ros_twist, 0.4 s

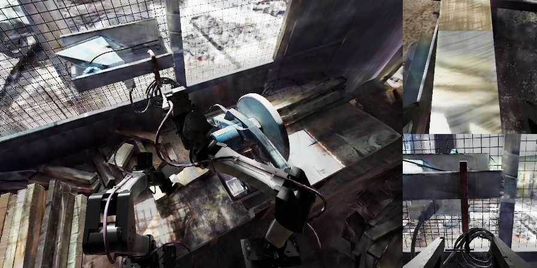R 401 101 453, 91 34 23, 35 -94 0, 40. L 292 126 71, 31 -62 -72, -89 -46 1, 88. Camera -106 30 875, 62 -3 -78, -7 -100 -2

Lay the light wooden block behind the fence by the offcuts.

right_twist: {linear: {x: -0.001, y: 0.000, z: 0.000}, angular: {x: 0.00, y: 0.00, z: 0.00}}
right_gripper: {position: 0.040}
left_twist: {linear: {x: 0.000, y: 0.000, z: 0.000}, angular: {x: 0.00, y: 0.00, z: 0.00}}
left_gripper: {position: 0.089}
